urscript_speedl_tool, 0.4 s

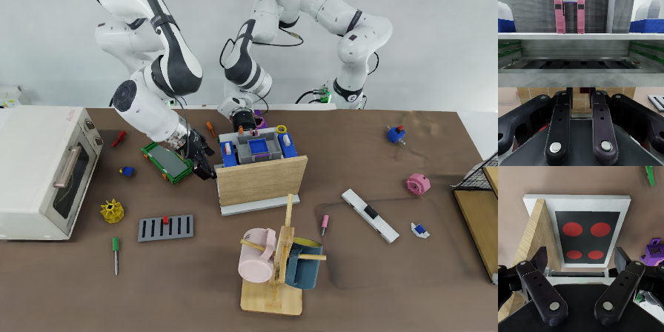R -86 748 536, 49 87 10, -20 1 98, 81. L 27 759 578, 18 0 -98, -98 0 -18, 22. Camera 884, 2 81 58, 100 -2 0

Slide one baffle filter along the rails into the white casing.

speedl(in_tool([0.000, 0.000, 0.000, 0.00, 0.00, 0.00]), a=5) # right
rq_move(18) # right
speedl(in_tool([0.000, -0.013, 0.000, 0.00, 0.00, 0.00]), a=5) # left
rq_move(191) # left
